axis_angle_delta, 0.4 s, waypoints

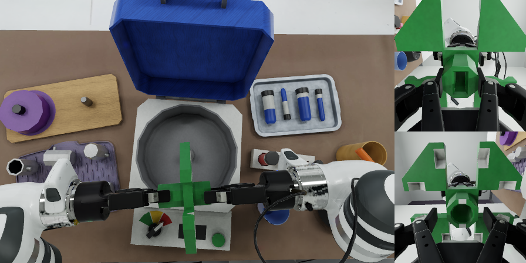R 398 -17 350, -8 100 -1, -2 -1 -100, 74. L 398 60 346, 7 -100 0, 1 0 100, 45. Camera 444 9 851, 16 -2 -99, 0 -100 2

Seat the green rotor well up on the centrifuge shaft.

right position: 0.3 0.5 -0.3; rotation: -0.01 -0.95 -0.32 1.7; gripper: 7.4
left position: 0.0 0.0 0.0; gripper: 0.5
